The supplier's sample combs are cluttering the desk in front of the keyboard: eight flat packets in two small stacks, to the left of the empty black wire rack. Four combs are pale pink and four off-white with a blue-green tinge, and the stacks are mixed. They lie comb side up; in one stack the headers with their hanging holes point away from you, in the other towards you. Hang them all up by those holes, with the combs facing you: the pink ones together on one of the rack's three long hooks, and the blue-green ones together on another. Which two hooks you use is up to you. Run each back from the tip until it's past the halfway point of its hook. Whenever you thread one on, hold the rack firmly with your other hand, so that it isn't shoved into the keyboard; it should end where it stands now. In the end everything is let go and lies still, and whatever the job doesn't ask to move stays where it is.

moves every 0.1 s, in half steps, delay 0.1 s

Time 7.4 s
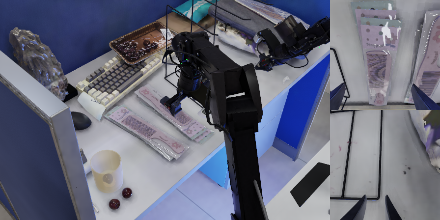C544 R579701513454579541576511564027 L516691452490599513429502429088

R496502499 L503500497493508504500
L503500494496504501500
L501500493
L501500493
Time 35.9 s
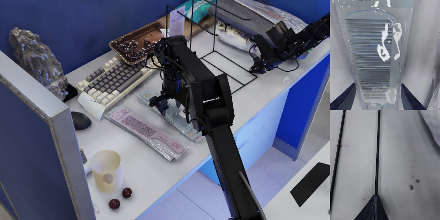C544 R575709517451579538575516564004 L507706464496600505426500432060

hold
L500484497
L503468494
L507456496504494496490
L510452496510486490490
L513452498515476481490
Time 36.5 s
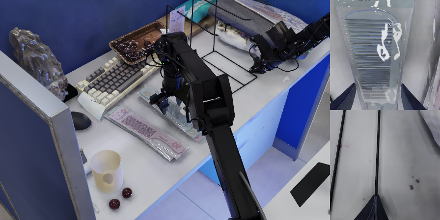C544 R575709517451579538575516564004 L508701463498600506428503431060

L514454500518468478490
L517460503521466476490
L520460502524464476490
L521460507525464477490
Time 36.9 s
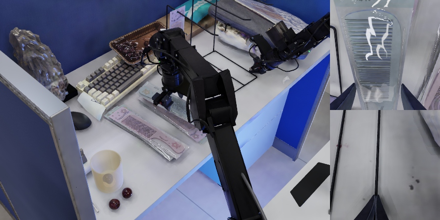C544 R575709517451579538575516564004 L511694461510598517444519419060

L521460509525464477490
L524460509525464474490
L526462508525464474490
L526462511525464474490
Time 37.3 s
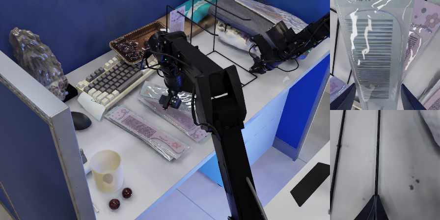C544 R575709517451579538575516564004 L514689460518593532467536413060

L527462512525464474490
L527462512525464474490
L527462512525464474490
L529462514526464473490
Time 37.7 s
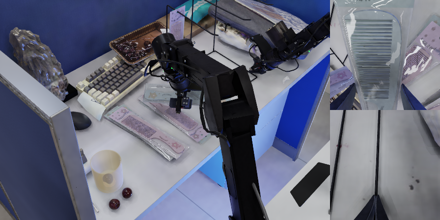C544 R575709517451579538575516564004 L519684460522585548492550414060

L531464514526466473490
L533462515528466474490
L533462515528466474490
L533462515528466474490
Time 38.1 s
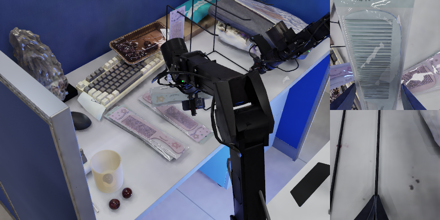C544 R575709517451579538575516564004 L524680460522575563518560422060

L530462515526464473490
L530462515526464473490
L527462515526464475490
L527462515526464475490
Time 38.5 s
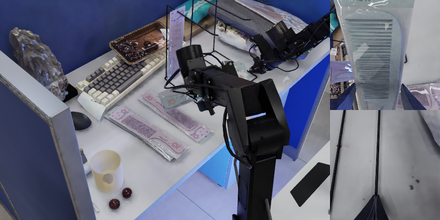C544 R575709517451579538575516564004 L530676460518563576543564437060

L527462515528464474490
L524462515528462474490
L524462515528462474490
L523460514528462474490
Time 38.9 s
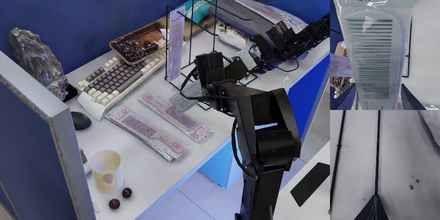C544 R575709517451579538575516564004 L536673461508551586564564456060

L524460512528462474490
L524462512528462474490
L524462512529464473490
L521462509529462473490
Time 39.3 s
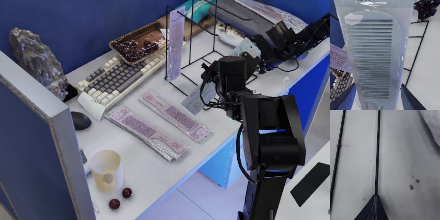C544 R575709517451579538575516564004 L542670461496540592579557479060

L521460509529462473490
L521462509529462473490
L520468508529462473490
L520472505528462474490
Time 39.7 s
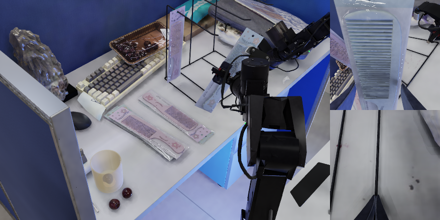C544 R575709517451579538575516564004 L547666462480528594588547505060

L520472505526462473490
L519470507528462471490
L519468507531462471490
L517470505531462471490
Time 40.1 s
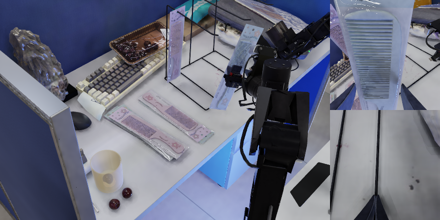C544 R575709517451579538575516564004 L552664462464521591590532529060

L517472503529462473490
L517474503528462471490
L516476501528464471490
L508484500519474480491
